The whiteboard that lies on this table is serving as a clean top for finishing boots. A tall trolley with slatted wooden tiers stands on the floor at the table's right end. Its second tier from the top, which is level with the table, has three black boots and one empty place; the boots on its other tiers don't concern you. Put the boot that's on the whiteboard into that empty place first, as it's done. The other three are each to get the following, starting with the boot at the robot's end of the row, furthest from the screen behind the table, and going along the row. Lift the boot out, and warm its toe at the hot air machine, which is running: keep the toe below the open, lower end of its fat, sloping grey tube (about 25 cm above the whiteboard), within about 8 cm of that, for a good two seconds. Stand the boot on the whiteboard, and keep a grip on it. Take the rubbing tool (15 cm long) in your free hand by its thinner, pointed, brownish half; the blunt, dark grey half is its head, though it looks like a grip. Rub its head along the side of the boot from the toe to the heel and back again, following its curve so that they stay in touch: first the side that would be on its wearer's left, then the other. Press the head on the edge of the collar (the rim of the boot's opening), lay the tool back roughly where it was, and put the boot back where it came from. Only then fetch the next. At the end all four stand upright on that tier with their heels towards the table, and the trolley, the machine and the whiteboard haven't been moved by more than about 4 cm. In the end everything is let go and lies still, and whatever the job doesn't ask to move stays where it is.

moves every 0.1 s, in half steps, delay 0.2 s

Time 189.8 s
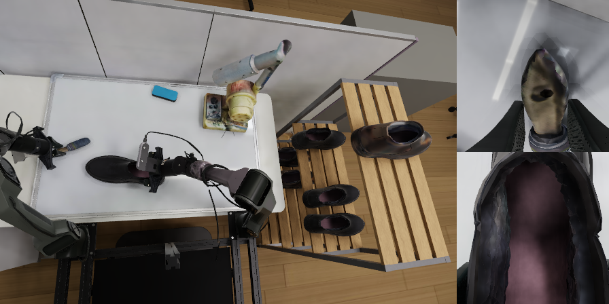C568 R476745302436576507503493600074 L397764320535592515456503590025

R507506509494512499490 L496498504
R507506509494512499490 L498498504
R507506509494512499490 L498498504
R507506509494512499490
R507506509494512499490
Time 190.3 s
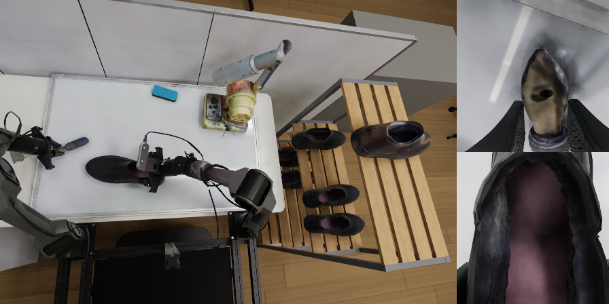C568 R476745302436576507503493600074 L396764321535593515455502589025

R507506509494512499490
R507506509494512499490
R507506509494512499490 L500500500500500500531
R507506509494512499490 L502500498500500500531
R507506509494512499490 L502500498500500500525
R507506509494512499490 L500498498500500500506
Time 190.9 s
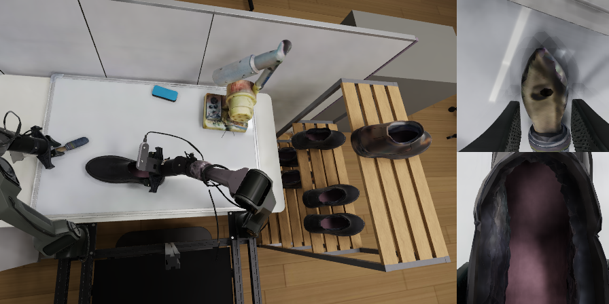C568 R476745302436576507503493600074 L396764321534593516455501589040

R507502509494512499490 L496490498
R507500509494512499490 L494480495
R505484507494510501490 L485454489500498500500
R503466506496508502490 L477432484500496500500
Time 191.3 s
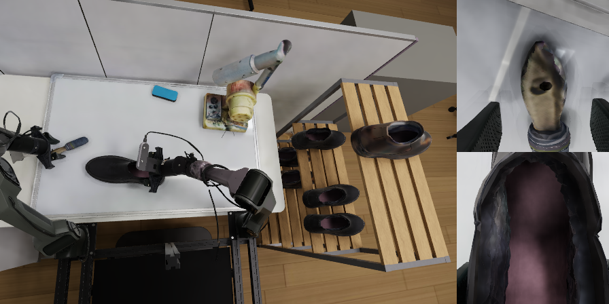C568 R476745302436576507503493600074 L395764321534593516455501589055

R502442504496506502490 L472416475498492500500
R498418504498504504490 L470412471496488500500
R492402505501502508490 L478430474496490500500
R483388511503504514490 L486450479496492500500
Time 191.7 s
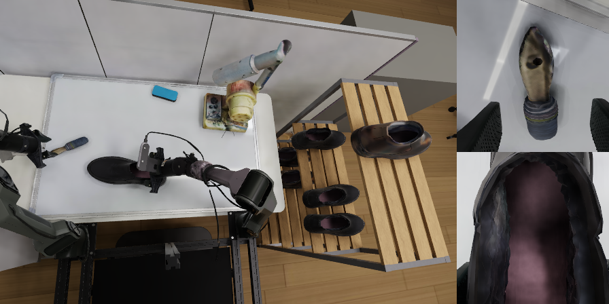C568 R479745301439579506503495600074 L391753319534592518452500588055

R474388522504510518490 L495474486
R465390533506516523490 L499488490
R460396545508522527490 L499494492
R458400548507524531490 L499494494
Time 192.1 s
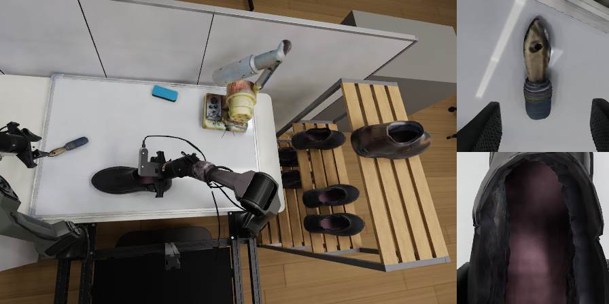C568 R482743295446584498492498600074 L389746317533592519448501586055

R458402548507522531490 L501494494
R458402548507522531490 L501494494
R458402548507522531490 L501496494
R462414543506520527490
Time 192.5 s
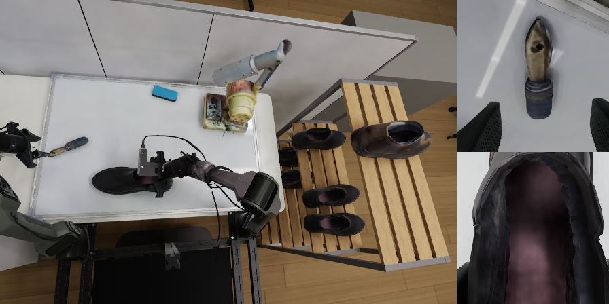C568 R482742295446584498492497600074 L389746317533592519448501585055

R475442534504518520490
R490472521503512510490
R499494510
R502504502
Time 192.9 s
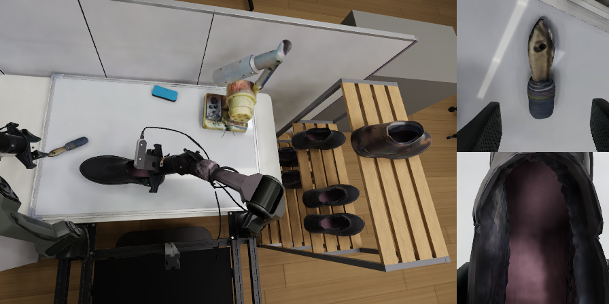C568 R477731300436577505500494600074 L389745316533593518448502586055

R502506498
R502504500
R502504500
R502504500
R502504500
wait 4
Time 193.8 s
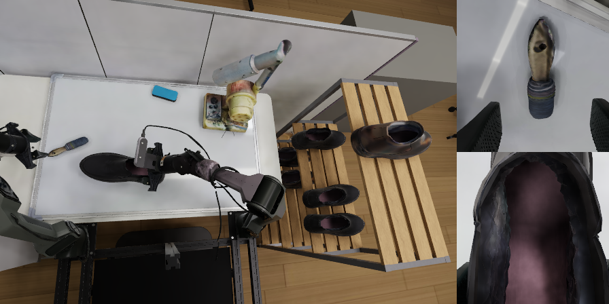C568 R477730301436576506502493600074 L389745316533593518448502586055

hold
hold
hold
hold
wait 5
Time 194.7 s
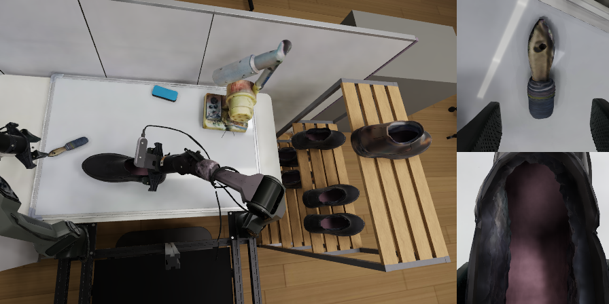C568 R477730301436577506502493600074 L389745316533593518448502586055

R510494501498502500490
R518488504498504500490
R547468508494514499490
R571446512492522501490
R601426517492530501490
R617418518494536501490
R627418519496540502490
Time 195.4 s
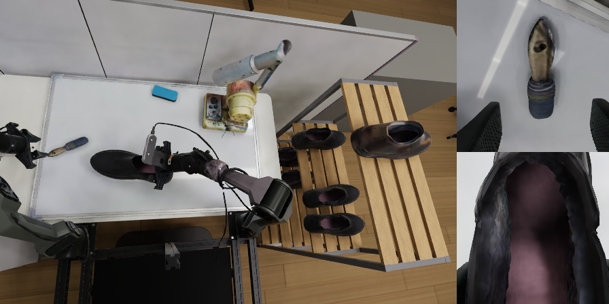C568 R483727302437577509508496600074 L389745316533593518448502586055

R631422518496544502490
R631426516500548504490
R631428514502550504490
R633428514505552507490
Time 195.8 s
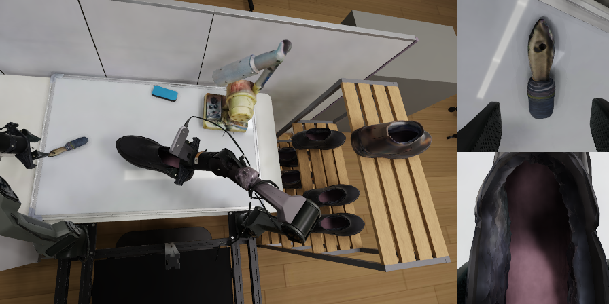C568 R505712306440577523534498594074 L389745316533593518448502586055

R635430516507554507490
R637434514511558509490
R637436514513562507490
R633442514513564507490
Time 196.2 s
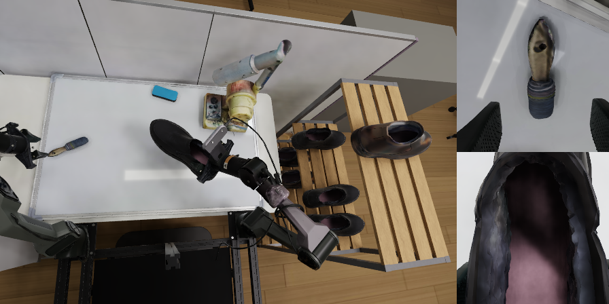C568 R527701308448574542560497580074 L389745316533593518448502586055

R633446514515564507490
R627454513516564505490
R623458513514564505490
R620468511510566505490
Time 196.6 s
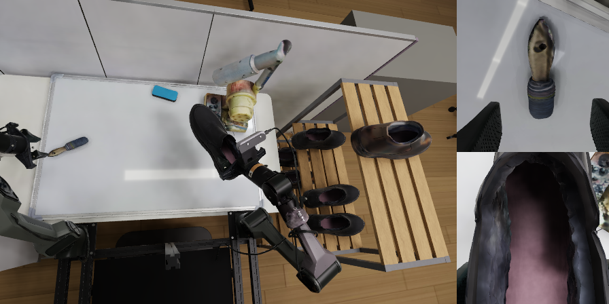C568 R549692310464569563585496553074 L389745316533593518448502586055

R622474511508568505490
R618480510508570505490
R616484510506572505490
R616492510504574502490
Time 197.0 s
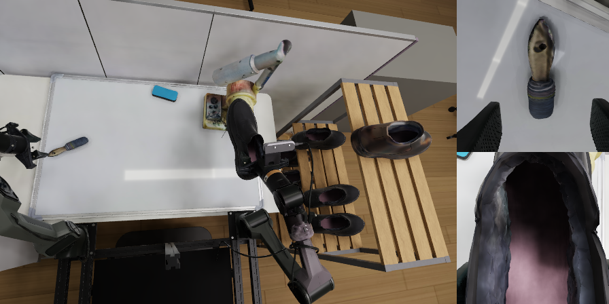C568 R568689310489567573598497518074 L389745316533593518448502586055

R616500508500576502490
R618510510498578502490
R622518511496580500490
R621530513494580497490
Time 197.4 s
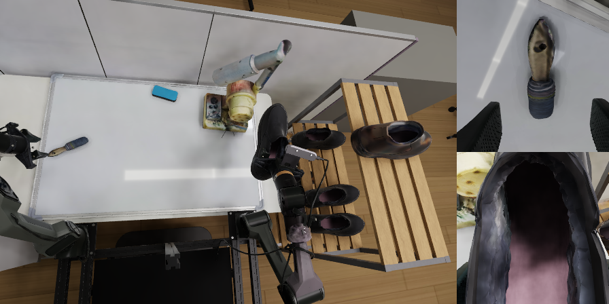C568 R586689310518567572597501475074 L389745316533593518448502586055

R621536513492578495490
R619542514494574495490
R617542518495568493490
R616546522497562494490
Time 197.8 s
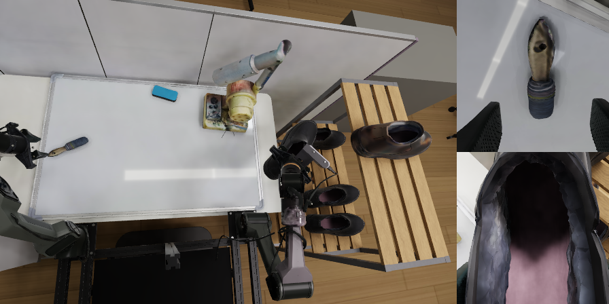C568 R604695311546571554575501434074 L389745316533593518448502586055

R616552524497558494490
R622560525497552494490
R624564523497548494490
R630568524497542494490
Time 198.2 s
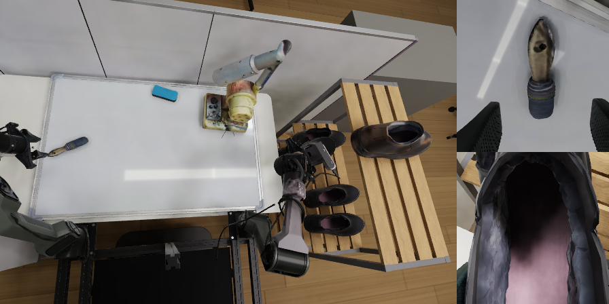C568 R619704314559573533550499413074 L389745316533593518448502586055

R632568526499536494490
R630568526499528494490
R627568521498522496490
R617564516498516496490
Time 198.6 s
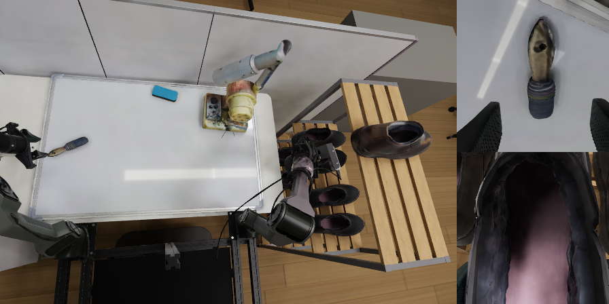C568 R640719319565575513522498403074 L389745316533593518448502586055

R611560512498512496490
R594556506496508498490
R578550503496506498490
R552546501496504500490
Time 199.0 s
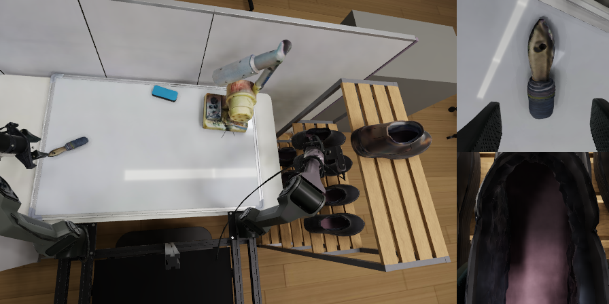C568 R657733322565576507512499401074 L389745316533593518448502586055

R534544499496502502490
R522538498
R516534495494500499490
R514526495494500497490
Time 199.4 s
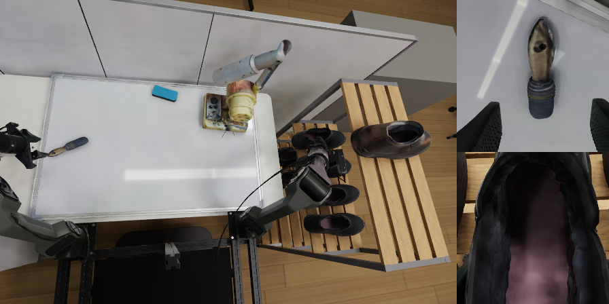C568 R664741323563577506509500400074 L389745316533593518448502586055

R511524493492500497490
R509526491492500497490
R507530491492498497490
R505528490492498499490
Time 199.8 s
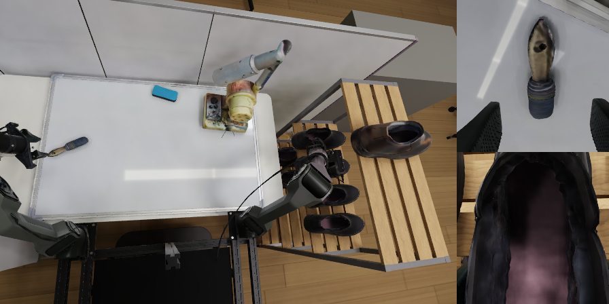C568 R665746323563578507509501400074 L389745316533593518448502586055

R501528488492498501490
R499526488492498501490
R499526488492500501490
R499526488492500503490
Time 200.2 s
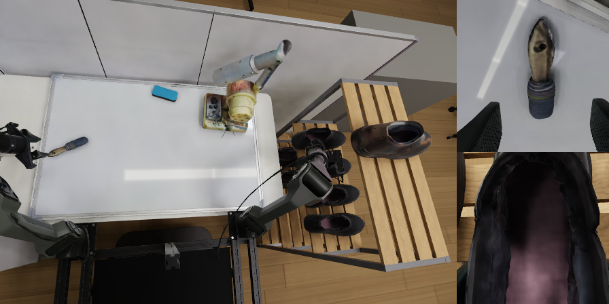C568 R666746324564576507509501400074 L389745316533593518448502586055

R497524486492498503490
R497524486492498503490
R497524486492498503490
R497524486492500503490
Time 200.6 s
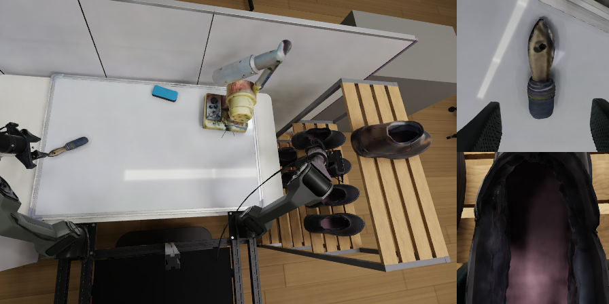C568 R667747324564576507509501400074 L389745316533593518448502586055

R497524488492500503490
R497522488492498503521
R497522486492498503521
R497522486492500503517
R497514484492500501500
R497508484492502499500
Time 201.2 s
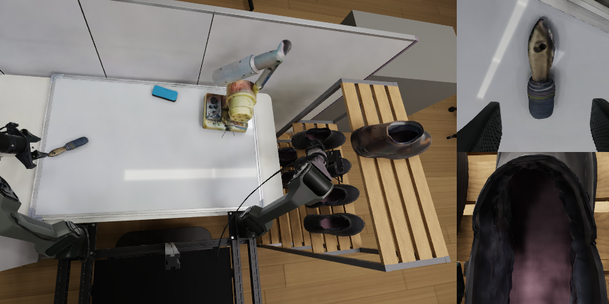C568 R666748325563577509511502401092 L389745316533593518448502586055

R499504486494502499500
R499502490
R499502494
R498502496
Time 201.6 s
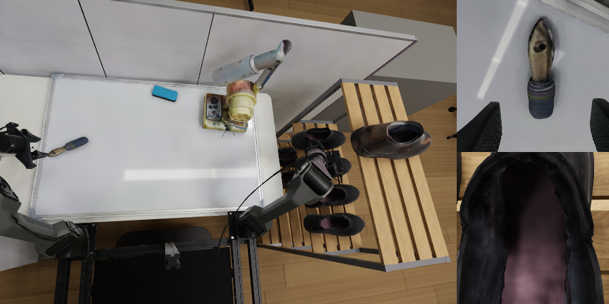C568 R666749324563577507511500401093 L389745316533593518448502586055

hold
hold
R496494504
R493490505
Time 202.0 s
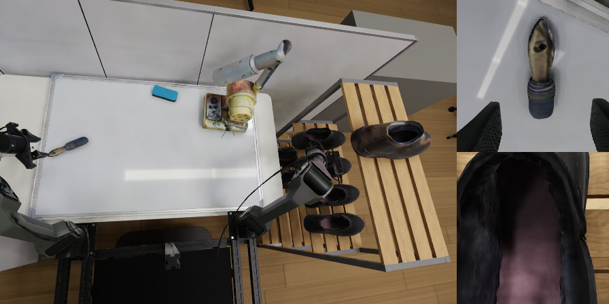C568 R666750323563577506511499401093 L389745316533593518448502586055

R481472510
R471456515
R450432516
R434418514502500500500
R427416508
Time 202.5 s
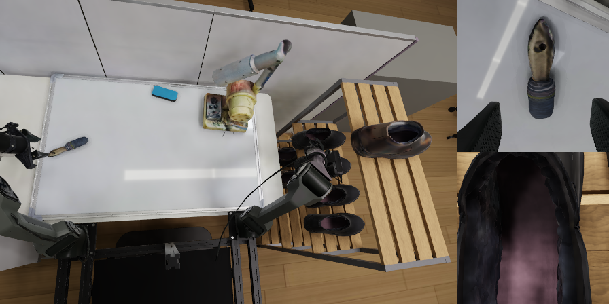C568 R664746323563578504509498400093 L389745316533593518448502586055

R426424501
R442446499
R460462498
R478480502
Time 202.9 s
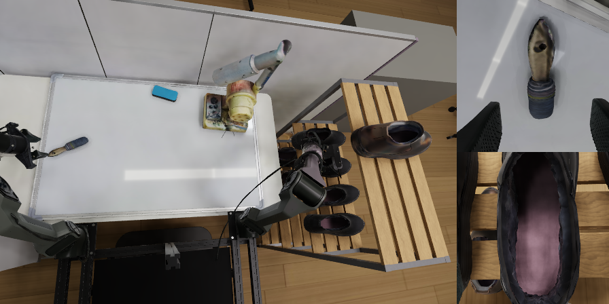C568 R653734324563577504509498400093 L389745316533593518448502586055

R488488503
R492492505
R493492505
R493492505
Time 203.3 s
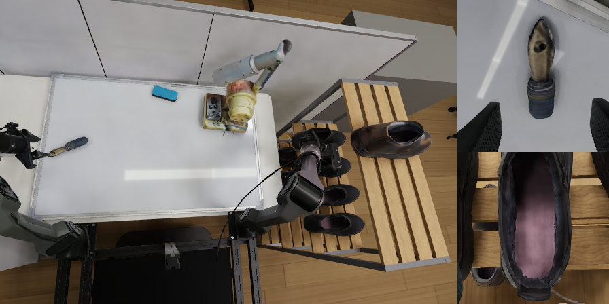C568 R650731323563577503508497400093 L389745316533593518448502586055

R493492505
R495494506
R496496504
hold
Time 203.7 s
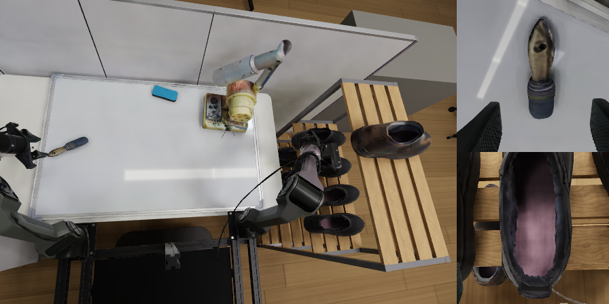C568 R650730323563577504509498400093 L389745316533593518448502586055

hold
hold
hold
hold
